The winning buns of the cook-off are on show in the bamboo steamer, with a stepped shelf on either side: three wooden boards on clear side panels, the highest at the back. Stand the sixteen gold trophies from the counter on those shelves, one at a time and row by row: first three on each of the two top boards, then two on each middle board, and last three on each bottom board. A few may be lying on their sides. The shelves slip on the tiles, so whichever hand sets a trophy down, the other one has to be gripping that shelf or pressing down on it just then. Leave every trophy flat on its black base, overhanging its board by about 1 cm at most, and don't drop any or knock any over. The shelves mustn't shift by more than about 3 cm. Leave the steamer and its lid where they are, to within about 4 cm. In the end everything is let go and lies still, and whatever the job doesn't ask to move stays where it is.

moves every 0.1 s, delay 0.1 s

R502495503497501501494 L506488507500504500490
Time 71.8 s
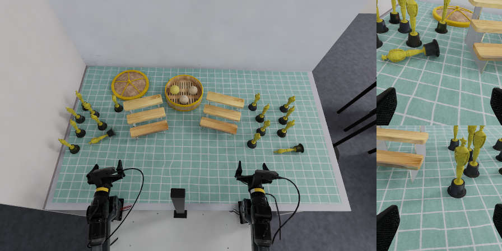C563 R574724312513536593599496488100 L411728314489537592598492515100

R503489506494503502494 L513476513500509501490
R504485507493503502500 L515469516501510501494
R505482511493503501492 L518465521503512501487
R506485514492504502492 L520467525502512501487
R507486516490504502500 L523466528502513500494
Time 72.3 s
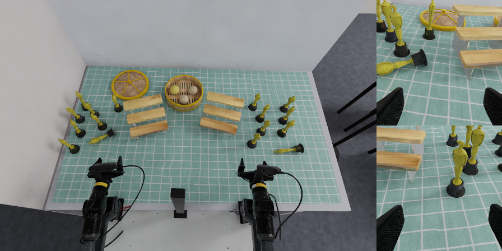C563 R575719315515547587599498484087 L417718321501538592600494501079

R506488513493503501500 L518473521502509500500
R507490515493503501492 L519477522502509500488
R508493519492504502493 L522479526501510500488
R509493522491504502500 L526476531502511500494
R506493518494503502500 L521480524502508500500
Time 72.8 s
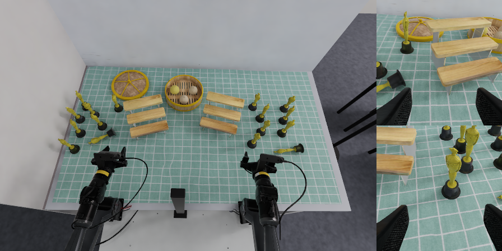C563 R578716321517556581598499480080 L425710329513538592599494488067

R507495520494503502492 L523483524502508500489
R509499523492504503492 L526485527502509501489
R511500528491505503500 L531484531502510501495
R508499521493504503500 L524486524502508500500
R508502520494504503494 L526489523502508500490
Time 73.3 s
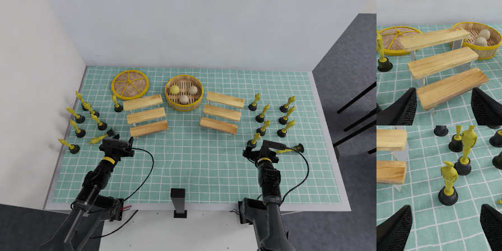C563 R581715330519566573597501475071 L435704340524537590597496475055

R510505520493503502494 L531492525501508500490
R511507524492503502500 L536492529502510500494
R508504519495502501500 L528493523502507500500
R505502511497502501500 L530495521502507500490
R502501504 L534498522502508500491
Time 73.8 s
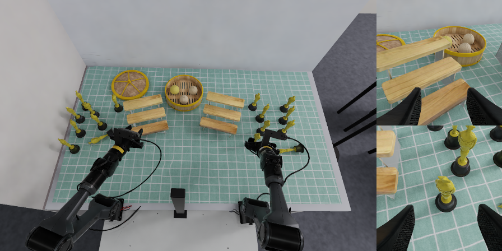C563 R584718337519572567596501472067 L446703347533537587594496466043

R502499502 L539499525502509501495
R502499501 L530498519502507500500
R502499502 L531501518502507500491
R502499502 L535502518502507499491
R502499502 L542504520502508499495
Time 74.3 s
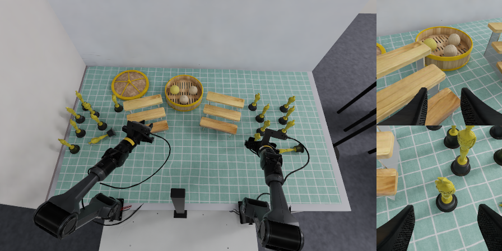C563 R584718337519572566595502470067 L459706355541538583590499456031

R502499502 L533503515502507499500
R502499501 L533505513502506499492
R502499501 L536507513501507499492
R502500501 L542509514502508500500
R502499502 L533506511502506499500
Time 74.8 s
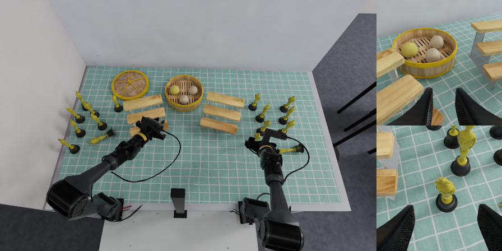C563 R584718337519572566595502470067 L474710361549538578585499447023

R502499502 L534508509502507499491
R501499502 L537511508502507499491
R502499502 L542514508502508500500
R502499502 L533510506501506499500
R501499502 L533511504502506499494
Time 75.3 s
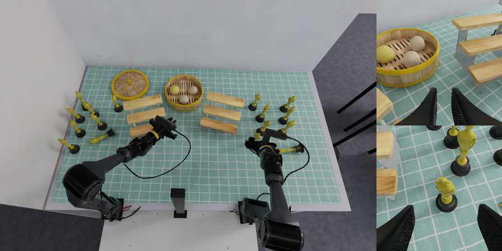C563 R584718337519572566595502470067 L487716363556538574580500440013

R501499502 L536514503502507499494
R502500501 L542517503502508500500
R501500502 L533513502502506500500
R501499502 L533513503502506500500
R501499502 L535515504502506499500
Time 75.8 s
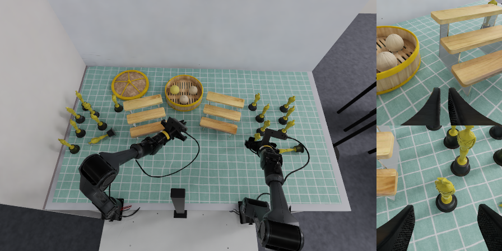C563 R584718337519572566595502470067 L500723364561538569575500434008

R501499502 L538517505502506499500
R501499502 L537519507502505499492
R501500501 L533517509502504499492
R501499501 L528514509502503499500
R501499501 L521509507502502499500
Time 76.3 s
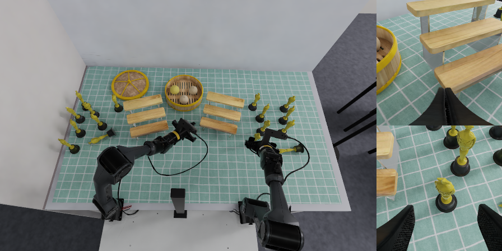C563 R584718337519572566595502470067 L512732367565538566571501430000

L517506507
L515505508
L513505508
L511504507
L510503506
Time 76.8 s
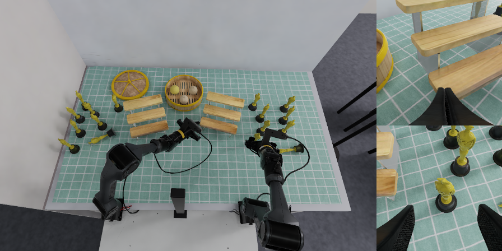C563 R584717337519572566595502470067 L516735370565538566570502429000

L510503505
L510504505
L509504505
L508503503
L506501501
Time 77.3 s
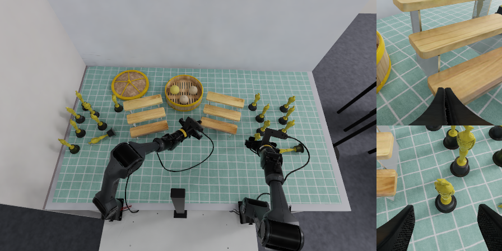C563 R584717337519572566596501470067 L518736372565537566570502429000

L505500500
L504500499
L504500499
L504500499
L504500499
L504500499
L503500499
L503500499
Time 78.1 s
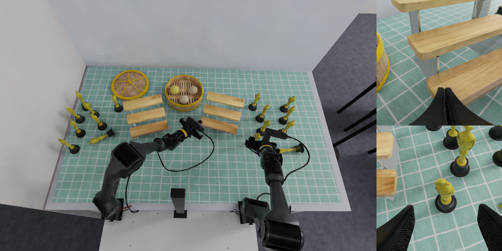C563 R584717337519572566596501470067 L519736372566537566570502429000

L503500500
L503500500
L503500500
L502500500
L502500499
L502500499
L502500499
L502500499
L502500499
L502500500
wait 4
R502511510 L502505501500500500504
R504522519 L502510501
R506527525 L502513501
R506530526 L501513500
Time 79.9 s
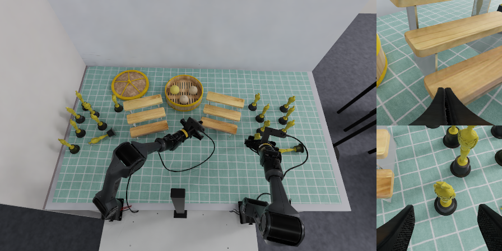C563 R585723341519574564596501471067 L520739372566537566570501429000

R505527524503499499494 L501511500
R505526522503500500494 L499514498
R503517514502500500488 L498517497
R502509507502500500488 L497520496
R501503503502500500488 L495523495497501502500
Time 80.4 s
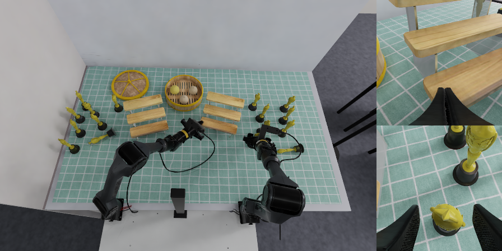C563 R587733349519573565596501471051 L521739373567532567570501429000

R501501501502500500488 L494526494496501503500
R500501500501500500488 L493529493496501504500
R500501500501500500488 L493532492495500505500
R500501500501501500488 L492532492495500505500
R500501500501501501488 L493532492494500506500
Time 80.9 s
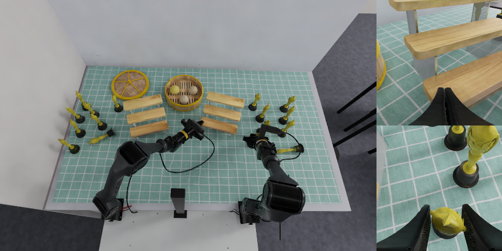C563 R588733349519573565596500472028 L521739373568528568570501429000

R500500500501501501488 L493532492494500506500
R500501500501501501488 L493532492493501507500
R499486501501501501494 L493532492493500507500
R498471501501500501494 L493532492493500507500
R497462501501500501494 L493532492493501507500
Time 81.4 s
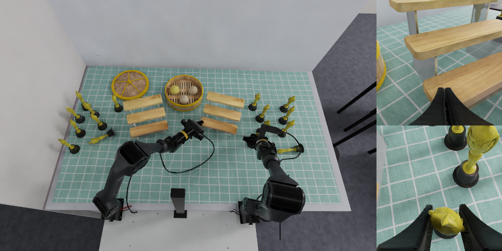C563 R588731349519574565596500472027 L521739373568528568571501429000

R491458505502498500504 L493532492493501507500
R485459508501496500500 L493532492493501507500
R480459509501494500500 L493532492493500507500
R483469507501495500500 L492532492493500507500
R481472510501494500500 L493532492493501507500
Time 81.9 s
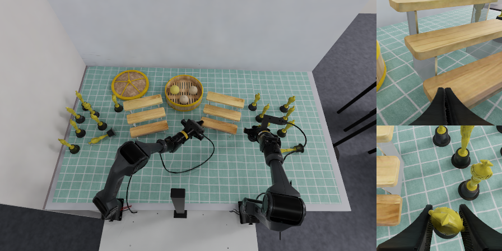C563 R584715353516573566597501475027 L521739373568528568571501429000

R477472514501493500500 L493532492493501507500
R473468519501492500500 L493532492493501507500
R479477514500494500500 L493532492493500507500
R479481516500494500500 L493532492493500507500
R476482519499493500500 L493532492493501507500
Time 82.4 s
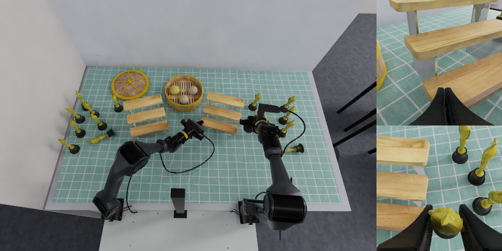C563 R576705360511572568599500484027 L521739373568528568571501429000

R473478524500492500500 L493532492493501507500
R478482519500494500500 L493532492493501507500
R477484519500494501500 L493532492493500507500
R473485521500493501500 L492532492493500507500
R469483525500492500500 L493532492493501507500
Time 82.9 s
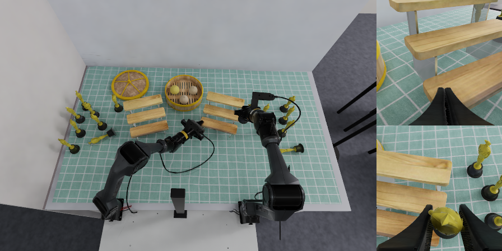C563 R566697371504573568600500494027 L521739373568528568571501429000

R474486519500493500500 L493532492493501507500
R473487518500493501500 L493532492493501507500
R469487519500493501500 L493532492493500507500
R464486523500492501500 L493532492493500507500
R470489517500493501500 L493532492493501507500
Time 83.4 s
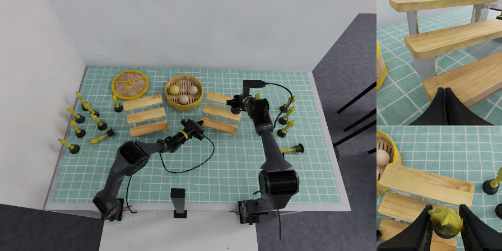C563 R556692381498573568600500503027 L521739373568528568571501429000

R469490515500493501500 L493532492493501507500
R465490515500493501500 L493532492493501507500
R460488518500492501500 L492532492493500507500
R467491513500493501500 L492532492493500507500
R470495515500494501500 L493532492493500507500
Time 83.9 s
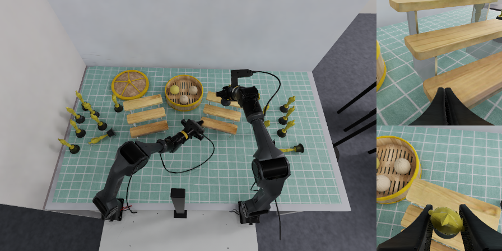C563 R544689389492573568599500511027 L521739373568528568571501429000

R472498517500495501500 L493532492493501507500
R472499519500495501500 L493532492493501507500
R477500515500496501500 L493532492493501507500
R483501512500497501500 L493532492493500507500
R489502510 L493532492493500507500
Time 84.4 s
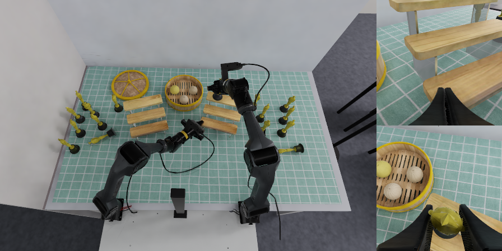C563 R537690397489574567599500516027 L521739373568528568571501429000

R493503510 L492532492493501507500
R494502508 L493532492493501507500
R495501507 L493532492493501507500
R495500506 L493532492493500507500
R496499506 L492532492493500507500
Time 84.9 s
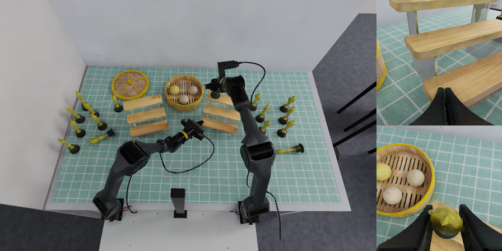C563 R536693401489574567599500516027 L521739373568528568571501429000

R496499506 L493532492493501507500
R497499504 L493532492493501507500
R498498502 L493532492493501507500
R498496500 L493532492493500507500
R497495499 L493532493493500507500
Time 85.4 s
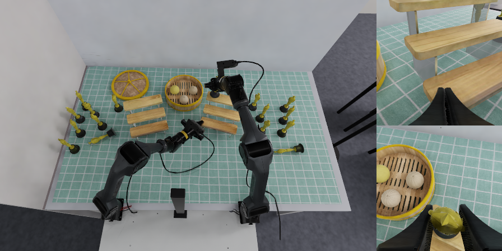C563 R535694403489574566599499516027 L521739373568528568571501429000

R497495499 L493532492493501507500
R497495499 L493532492493501507500
R497495499 L493532492493501507500
R497495499 L492532493493500507500
R497496499 L493532492493500507500
R497496499 L493532492493500507500
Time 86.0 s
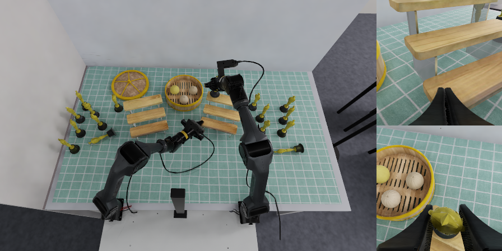C563 R535694403489574567599500516027 L521739373568528568571501429000

R497496498 L493532492493501507500
R497496498 L493532492493501507500
R497496499 L493532492493501507500
R497496499 L493532492493500507500
R497496498 L493532492493500507500
R497496498 L493532492493501507500
R497496498 L493532492493501507500
R497496499 L493532492493501507500
R497496499 L492532492493500507500
R498496499 L493532493493500507500
R498496499 L493532492493500507500
R498496499 L493532492493501507500
R498496499 L493532492493501507500
R498496499 L493532492493501507500
R498496499 L493532492493500507500
R499496499 L492532492493500507500
R499496499 L493532492493501507500
R499496499 L493532492493501507500
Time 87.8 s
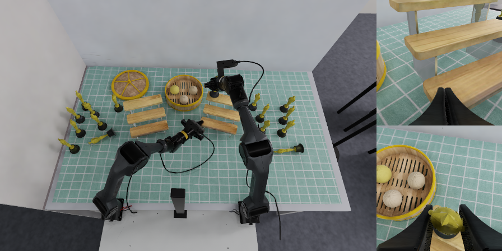C563 R535694403488574566599500517027 L521739373568528568571501429000

R500496499 L493532492493501507500
R500500499 L493532492493500507500
R499502499 L492532492493500507500
R499503499 L493532492493501507500
R499502500 L493532492493501507500
R499501500 L493532492493501507500
R499499500503500501500 L493532492493500507500
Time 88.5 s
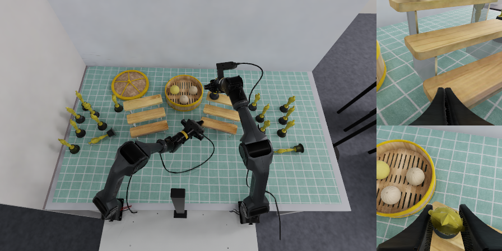C563 R535697402489575565599500517027 L521739373568528568571501429000

R499499500503500501500 L493532493493500507500
R499500500 L493532492493500507500
R499501500 L493532492493501507500
R499502500 L493532492493501507500
R499503500 L493532492493501507500
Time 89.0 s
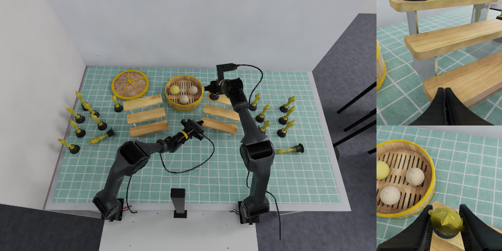C563 R535698402488574567599500517027 L521739373568528568571501429000

R500500500 L493532492493500507500
L492532492493500507500
L493532492493501507500
L493532492493501507500
R500500500500500500517 L493532492493501507500
R500500500500500500517 L492532493493500507500
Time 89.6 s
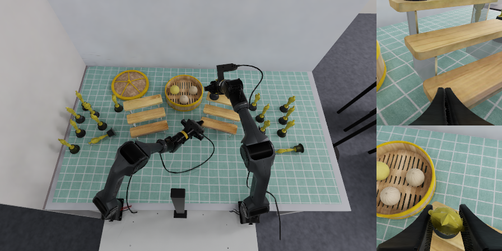C563 R535698402488573567599500517038 L521739373568528568571501429000

R500500500500500500510 L493532492493500507500
L493532492493500507500
L493532492493501507500
L493532492493501507500
R503492486 L493532492493500507500
R505483473 L492532493493500507500
R512483464499498496505 L493532492493501507500
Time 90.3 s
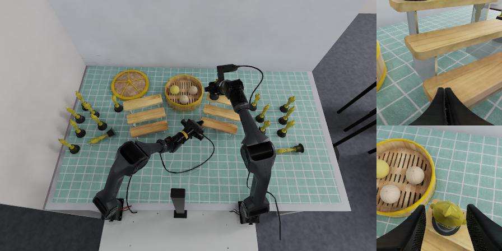C563 R536697398488574566599500517043 L521739373568528568571501429000

R517485462499497493505 L493532492493501507500
R516493468498496492500 L493532492493501507500
R522506473497495487500 L492532493493500507500
R529515475495493482500 L492532492493500507500
R524514482496494485500 L493532492493500507500
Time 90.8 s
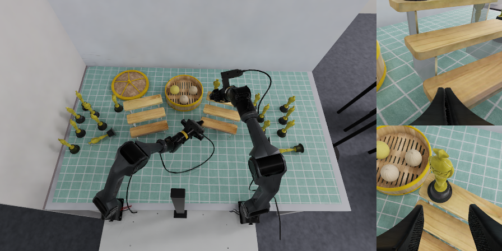C563 R543695384493577563596488524047 L521739373568528568571501429000

R526514481495494483500 L493532492493501507500
R528515478495492482500 L493532492493501507500
R524511481496494485500 L493532492493501507500
R526512479495493484500 L492532492493500507500
R528513476493492482500 L492532493493500507500
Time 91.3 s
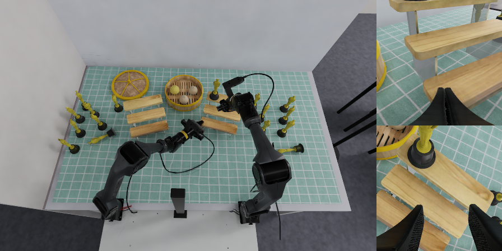C563 R551700378502581558591474534047 L521739373568528568571501429000

R524511481494493485500 L493532492493501507500
R526512478493493485505 L493532492493501507500
R528513475493492483505 L493532492493501507500
R524510479494493486500 L492532492493500507500
R526511477493492485500 L492532492493500507500
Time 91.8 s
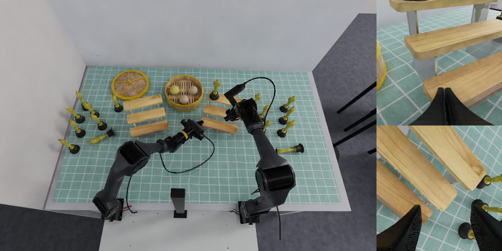C563 R560705368512585551579461547052 L521739373568528568571501429000

R528512474492491484500 L493532492493500507500
R523509478493493486500 L493532492493501507500
R524510476492493485500 L493532492493501507500
R527511473491492484500 L493532492493501507500
R523509477492493487500 L492532492493500507500
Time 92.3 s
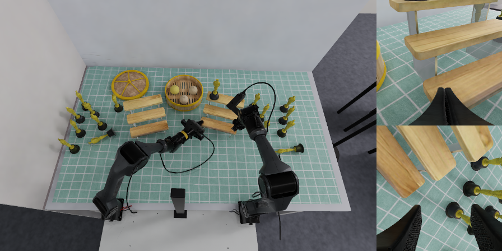C563 R568709359521587545565453560052 L521739373568528568571501429000

R525509474491492486500 L493532492493500507500
R527510471490491485500 L493532492493500507500
R523508476491493487500 L493532492493501507500
R524508474490492487500 L493532492493501507500
R526508471489491485500 L493532492493501507500
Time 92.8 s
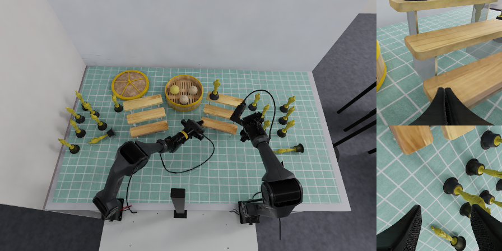C563 R576713349530588537550452572052 L521739373568528568571501429000

R522507475491493488500 L492532492493500507500
R524507473490492487505 L493532492493500507500
R527508470488491486505 L493532492493500507500
R522506475490493488500 L493532492493501507500
R524506476489492487500 L493532492493501507500
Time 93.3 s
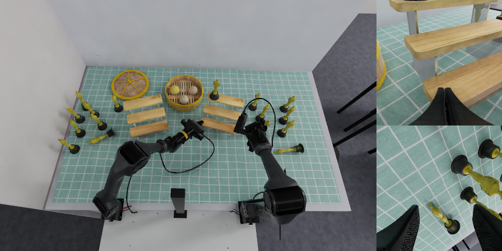C563 R584716339539587530532457584056 L521739373568528568571501429000

R527507474487490486500 L493532492493501507500
R532507474484488484500 L493532492493500507500
R534507476483488484500 L492532492493500507500
R536505483482488484500 L493532492493501507500
R537504489482488485500 L493532492493501507500
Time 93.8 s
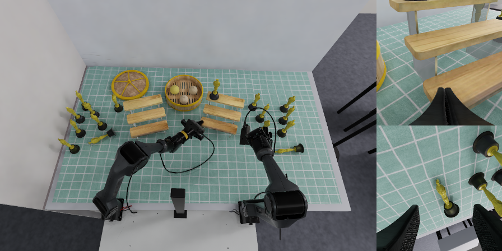C563 R594719330549584521512469594056 L521739373568528568571501429000

R539504499481488486500 L493532492493501507500
R538505505481489488500 L493532492493500507500
R532504508485491490500 L493532492493500507500
R526502511489493493500 L493532492493501507500
R522502511492494495500 L493532492493501507500
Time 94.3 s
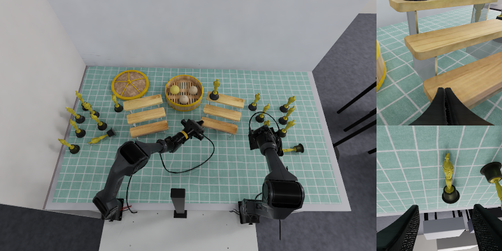C563 R607721330558581509496491600056 L521739373568528568571501429000

R519502511494495496500 L493532492493501507500
R516502510495496496500 L492532492493500507500
R513502508496497497500 L492532493493500507500
R511501507496497497500 L493532492493501507500
R511501507496497497500 L493532492493501507500
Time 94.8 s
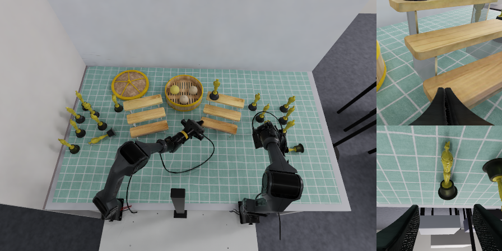C563 R613722333559580507492497600056 L521739373568528568571501429000

R511501507496497497500 L493532492493501507500
R511501507497498497500 L493532492493500507500
R508501505497498498500 L492532492493500507500
R506500504498499498500 L493532492493501507500
R504500502 L493532492493501507500
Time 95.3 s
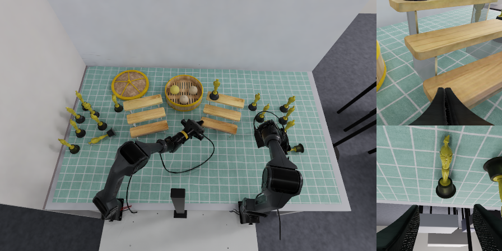C563 R615723335560580505490501599056 L521739373568528568571501429000

R503500502 L493532492493501507500
R503500502 L493532492493500507500
R503499502 L492532492493500507500
R503499502 L493532492493501507500
R503499502 L493532492493501507500
R503500502 L493532492493501507500
R503500502 L493532492493500507500
R502500502 L492532492493500507500
R502500501 L493532492493501507500
R502500501 L493532492493501507500
R502500501 L493532492493501507500
R502500501 L492532492493500507500
R502500501 L492532493493500507500
L493532492493500507500
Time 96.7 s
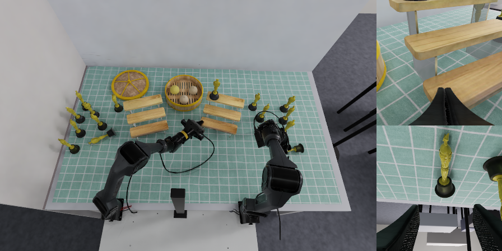C563 R616723335561579505489502599056 L521739373568528568571501429000

L493532492493501507500
L493532492493501507500
L493532492493501507500
L493532492493500507500
R507512502500500499500 L492532492493500507500
R514525505501500498500 L493532492493501507500
R514527504 L493532492493501507500
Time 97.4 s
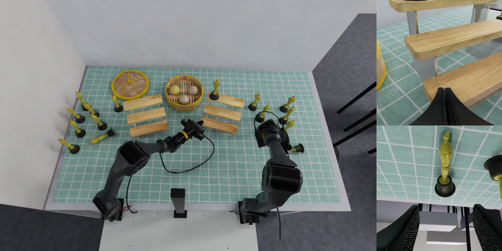C563 R619727337562578506489502599056 L521739373568528568571501429000

R513533502 L493532492493501507500
R513536500500499500500 L493532492493500507500
R512534499 L492532493493500507500
R509532498 L493532492493501507500
R507528498499500501500 L493532492493501507500
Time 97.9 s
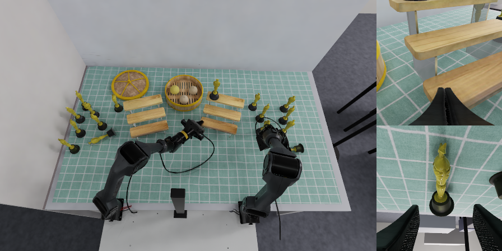C563 R624740338562578507488501599056 L521739373568528568571501429000

R506525498 L493532492493501507500
R504520497 L493532492493500507500
R503516496500500501494 L492532492493500507500
R502514496500500501494 L492532492493501507500
R502513496 L493532492493501507500
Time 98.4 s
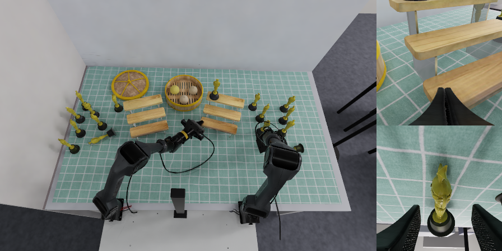C563 R626747338562578508487501599051 L521739373568528568571501429000

R501512496 L493532492493501507500
R501511496 L493532492493500507500
R501510496 L492532493493500507500
R501508496499500501494 L493532492493501507500
R500506495499500501494 L493532492493501507500
